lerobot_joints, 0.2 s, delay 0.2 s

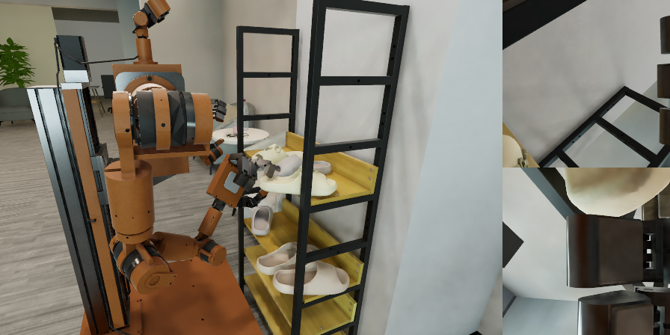R joints 87 -101 -113 -55 -13 -81 -106, 327 -150 861, 39 -92 0, 14 6 -99, 0, tips -141 -62 119, -143 -100 119, -67 -76 86, -47 -100 72. L joints -127 -43 -3 84 -19 110 -141, 282 225 962, 85 -49 -16, 25 11 96, 76, tips -135 52 134, -168 138 127, -145 167 126, -117 190 115. Camera -31 -916 1230, 35 87 -34, 93 -37 0
{"right_j1.pos": 86.8, "right_j2.pos": -100.8, "right_j3.pos": -112.7, "right_j4.pos": -54.7, "right_j5.pos": -12.9, "right_j6.pos": -80.6, "right_j7.pos": -106.2, "right_grip.pos": 0, "right_thumb_x.pos": -140.8, "right_thumb_y.pos": -62.3, "right_thumb_z.pos": 118.7, "right_index_x.pos": -143.5, "right_index_y.pos": -100.2, "right_index_z.pos": 119.2, "right_middle_x.pos": -66.6, "right_middle_y.pos": -75.8, "right_middle_z.pos": 85.8, "right_ring_x.pos": -47.0, "right_ring_y.pos": -100.3, "right_ring_z.pos": 72.3, "left_j1.pos": -126.7, "left_j2.pos": -42.7, "left_j3.pos": -3.2, "left_j4.pos": 84.3, "left_j5.pos": -19.4, "left_j6.pos": 109.8, "left_j7.pos": -141.3, "left_grip.pos": 63, "left_thumb_x.pos": -134.7, "left_thumb_y.pos": 52.3, "left_thumb_z.pos": 134.0, "left_index_x.pos": -168.4, "left_index_y.pos": 138.0, "left_index_z.pos": 126.9, "left_middle_x.pos": -144.8, "left_middle_y.pos": 167.3, "left_middle_z.pos": 126.3, "left_ring_x.pos": -116.7, "left_ring_y.pos": 190.1, "left_ring_z.pos": 114.9}

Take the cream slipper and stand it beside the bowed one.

{"right_j1.pos": 84.6, "right_j2.pos": -100.9, "right_j3.pos": -115.3, "right_j4.pos": -61.6, "right_j5.pos": -12.1, "right_j6.pos": -75.3, "right_j7.pos": -107.9, "right_grip.pos": 0, "right_thumb_x.pos": -140.9, "right_thumb_y.pos": -62.3, "right_thumb_z.pos": 118.7, "right_index_x.pos": -143.5, "right_index_y.pos": -100.3, "right_index_z.pos": 119.2, "right_middle_x.pos": -66.5, "right_middle_y.pos": -75.7, "right_middle_z.pos": 86.0, "right_ring_x.pos": -47.6, "right_ring_y.pos": -101.0, "right_ring_z.pos": 72.9, "left_j1.pos": -125.3, "left_j2.pos": -49.9, "left_j3.pos": -3.4, "left_j4.pos": 82.4, "left_j5.pos": -18.7, "left_j6.pos": 108.3, "left_j7.pos": -142.2, "left_grip.pos": 75, "left_thumb_x.pos": -134.4, "left_thumb_y.pos": 48.4, "left_thumb_z.pos": 136.7, "left_index_x.pos": -183.5, "left_index_y.pos": 151.0, "left_index_z.pos": 122.7, "left_middle_x.pos": -160.4, "left_middle_y.pos": 181.7, "left_middle_z.pos": 121.2, "left_ring_x.pos": -131.2, "left_ring_y.pos": 204.3, "left_ring_z.pos": 110.1}
